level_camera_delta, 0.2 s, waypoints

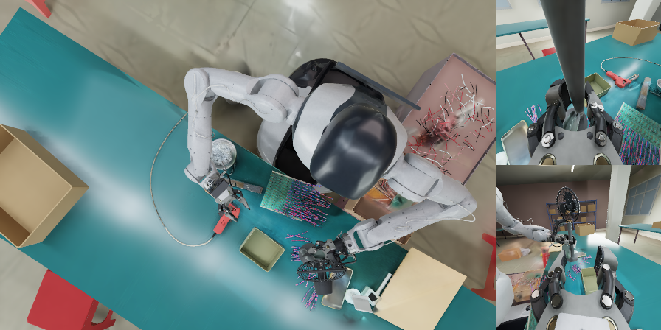R -14 1326 -92, 66 -31 -69, -71 4 -70, 56. L 225 1400 -263, -91 12 -40, -40 0 92, 24. Camera 1649, 0 100 6, 100 0 0

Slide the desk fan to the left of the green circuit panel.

R499499500500499500499 L533505491499487499476
